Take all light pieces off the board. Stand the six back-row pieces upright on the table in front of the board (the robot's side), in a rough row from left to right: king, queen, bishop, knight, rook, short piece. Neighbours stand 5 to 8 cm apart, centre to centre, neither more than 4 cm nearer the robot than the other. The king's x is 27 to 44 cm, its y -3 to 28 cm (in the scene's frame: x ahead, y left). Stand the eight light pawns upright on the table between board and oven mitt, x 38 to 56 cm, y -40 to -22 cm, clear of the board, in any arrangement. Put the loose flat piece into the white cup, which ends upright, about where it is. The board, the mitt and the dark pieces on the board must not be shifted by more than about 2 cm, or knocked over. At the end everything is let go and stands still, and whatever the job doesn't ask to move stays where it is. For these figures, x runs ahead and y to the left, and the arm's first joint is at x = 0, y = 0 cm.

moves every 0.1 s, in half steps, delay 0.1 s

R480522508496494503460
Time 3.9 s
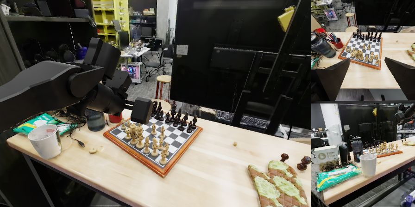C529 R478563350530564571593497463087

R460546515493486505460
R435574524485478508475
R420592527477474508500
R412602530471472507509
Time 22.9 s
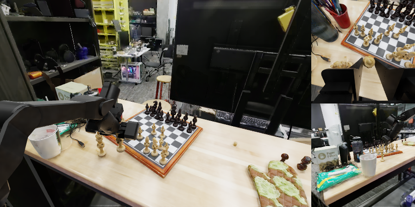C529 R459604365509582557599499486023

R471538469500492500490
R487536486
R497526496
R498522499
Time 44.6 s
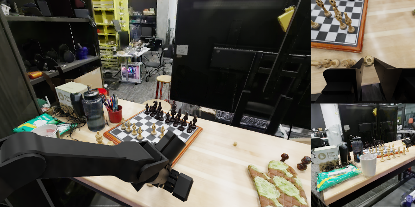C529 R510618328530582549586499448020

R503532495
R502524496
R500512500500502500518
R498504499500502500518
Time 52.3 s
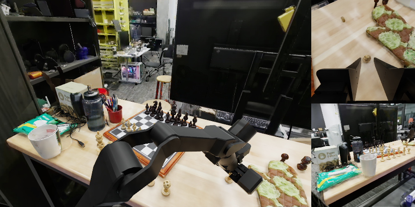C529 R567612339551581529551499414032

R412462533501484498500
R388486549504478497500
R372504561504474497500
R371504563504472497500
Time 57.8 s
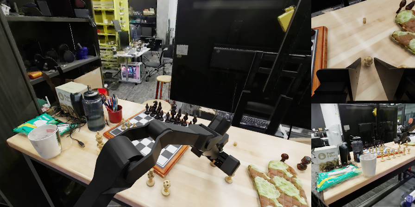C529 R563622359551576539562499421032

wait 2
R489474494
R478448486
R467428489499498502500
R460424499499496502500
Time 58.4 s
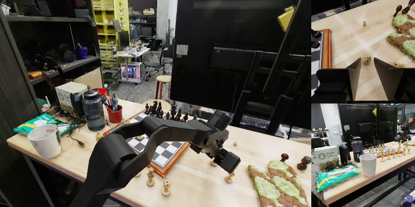C529 R560614357551576540562499422032

R436448527498488504500
R415474550496480503500
R394498564495476504500
R388502565495474504500
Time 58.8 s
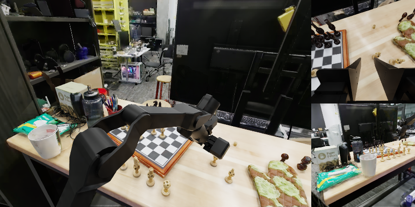C529 R544606366544578543571499429032

R386502569496474503500
R386500569496472503500
R386502569495472504500
R387500567495472504500
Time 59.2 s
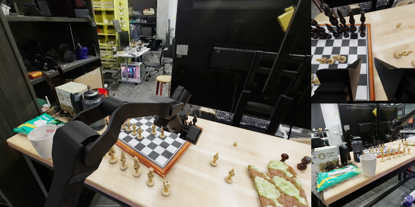C529 R524606378535580548582499442032

R407500555497478501500
R428502546497484501500
R465502522498492499500
R490500506
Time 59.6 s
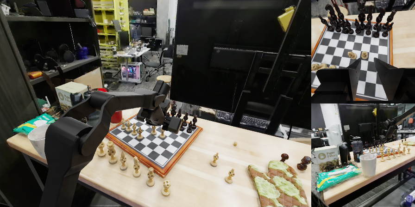C529 R506606389526582551590499456032

hold
hold
hold
hold
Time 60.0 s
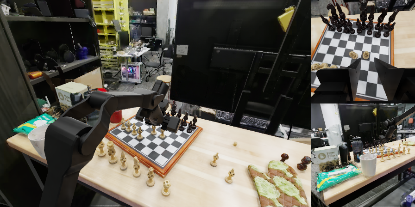C529 R506607388527582551589499455032

hold
R507522513
R512544524
R513546527
R512536524
R508522518
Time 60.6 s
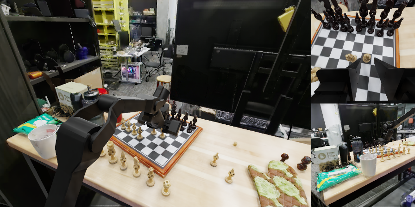C529 R508615393527582551589499455032

R507516513
R503508506500500500468
R501500503500500500468
R500498500500500500482
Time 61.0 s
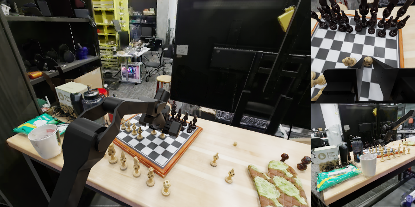C529 R509617394527582551589499455017

R500500500500500500484
R503488499501500498484
R502476496500500500484
R508464489
R513460484
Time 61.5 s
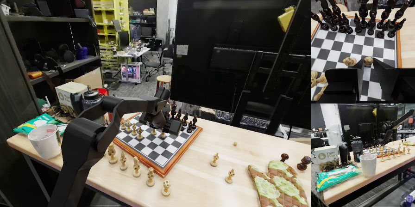C529 R510613393527582551589499455017

R510474490
R502488496
hold
hold
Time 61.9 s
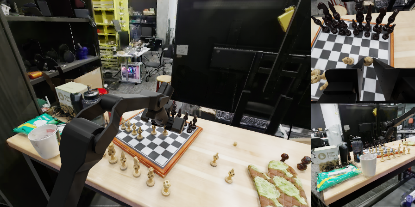C529 R511610391527582551589499455017

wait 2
R520502479500504500490
R540504455500510500490
R565508424500520500490
R579510406502526501490
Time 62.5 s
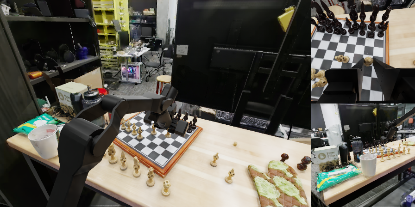C529 R518610384530582549586499449017

R588510398500530500490
R587512397500530500490
R583510399500530500490
R587508397500530500490
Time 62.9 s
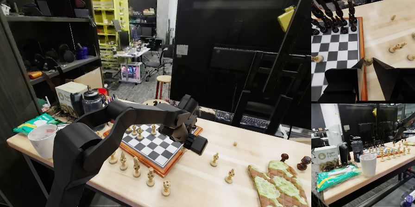C529 R533612366538582543576499434017

R588508395500530500490
R588508395500530500490
R587508397500530500490
R587508397500530500490
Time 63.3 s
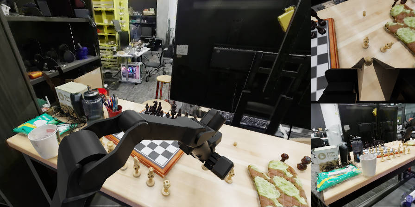C529 R553614343548582533558499419017

R574516412500526500490
R562524426500522500490
R536532458499512502490
R518534480
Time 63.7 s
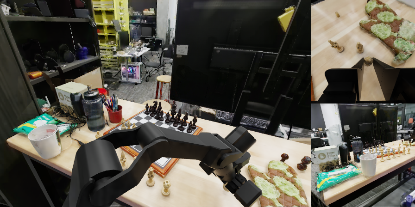C529 R566618327552582525545499411017

R504528497
R500524500
R500512500500500500515
R500504500500500500515
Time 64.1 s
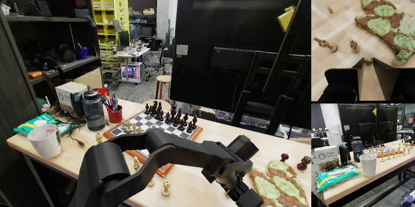C529 R566622327552582525545499411017

R498502499500500500514
hold
hold
hold
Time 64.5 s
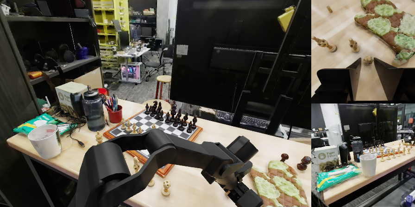C529 R566622327552582525545499411031

hold
R489472494
R478442490
R464426504500496500500
R456426519500492500500
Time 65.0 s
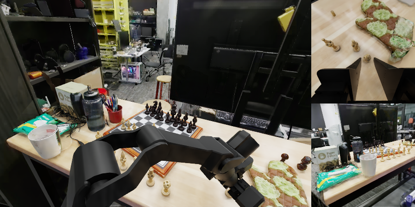C529 R562613326552582525545499411031

R434452556500484500500
R417476583500478500500
R405498597500474500500
R404502599500472500500
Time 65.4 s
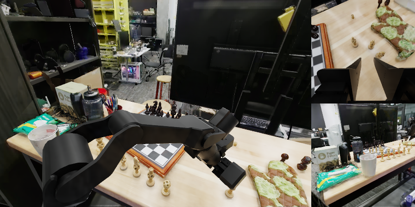C529 R549607339548582532556499417031

R404502599500472500500
R404502599499472502500
R403500598499472502500
R404498599502474501500
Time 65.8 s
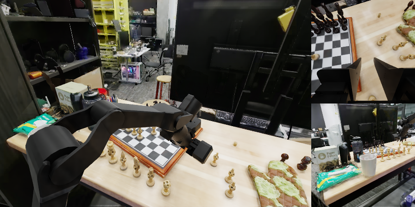C529 R527606361540582541573499432031

R404500599500474500500
R404502600500474500500
R404498599500474500500
R405498597500474500500
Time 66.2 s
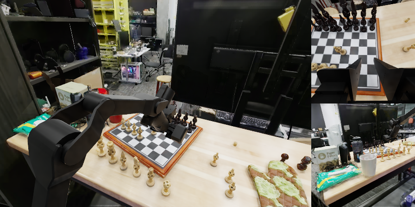C529 R508606381531582548584499446031

R421498580500478500500
R436498565500484500500
R469500533500492500500
R493500510
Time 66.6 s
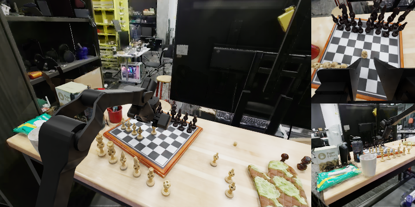C529 R495606394525582552590499457031

hold
hold
hold
hold
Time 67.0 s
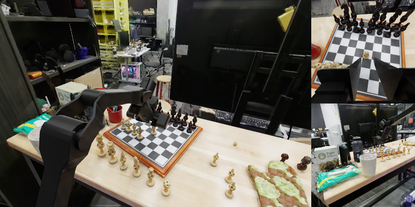C529 R496606394525582552590499456031

hold
R507520513
R513544523
R515548526
R515540524
R511524517
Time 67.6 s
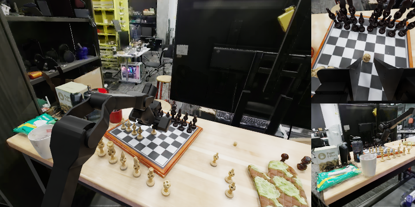C529 R498615398526582551590499456031

R507518513
R503508506499500497469
R502504501499500497469
R500500500500500500483
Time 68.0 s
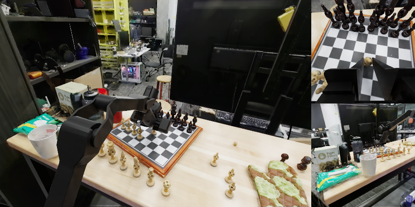C529 R499617399526582551590499457016

R502500501500500500485
R503488499500500500485
R505476496500500500485
R510468490
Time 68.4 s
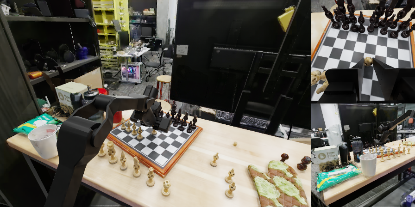C529 R499615399526582551590498457016

R515460485
R512474490
R505492496
hold
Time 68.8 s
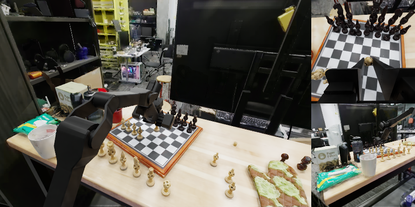C529 R501610397526582551590498456016

hold
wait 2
R525504479500506500490
R549506456501512503490
R581510428501520503490
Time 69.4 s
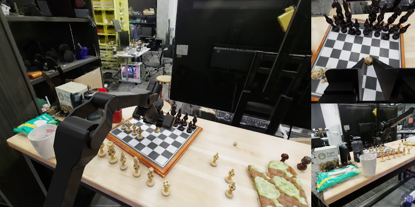C529 R505611393528582550588499453016

R596510413500524500490
R604510406500528500490
R604508406500528500490
R604508406500526500490
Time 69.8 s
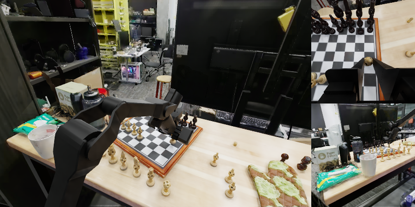C529 R525612375536582545578500438016

R605508404501526498490
R605508404500528500490
R605508404500528500490
R592512416500524500490
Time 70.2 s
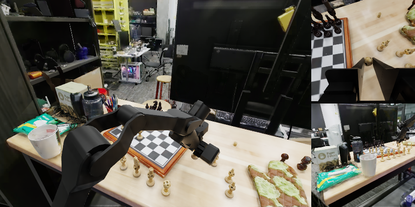C529 R546614356544582537565499424016

R582520426500520500490
R550532457500512500490
R524536481
R505532498
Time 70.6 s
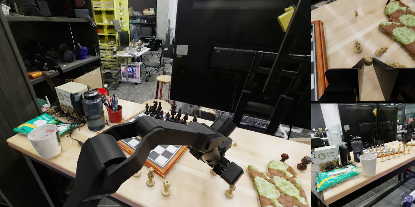C529 R558619346547582533557500418016

R503524499
R501510498498500499516
R500504500500500500516
R500504500500500500515
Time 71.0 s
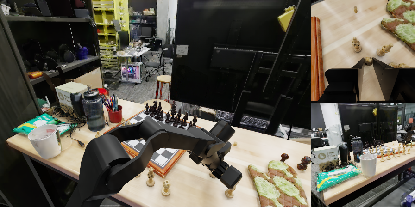C529 R558622346548581533558499418034

hold
hold
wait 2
R488470493
R475440487
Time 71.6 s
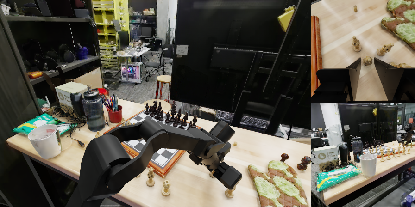C529 R558622346547582533558499418031

R459424496500496500500
R448426509500492500500
R417456537500482500500
R392480558500476500500
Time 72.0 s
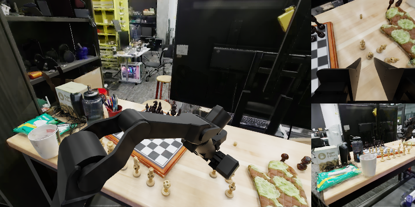C529 R547607347546581536562499422031

R376500572499470502500
R377500570500468500500
R375500569500468500500
R375500569500468500500
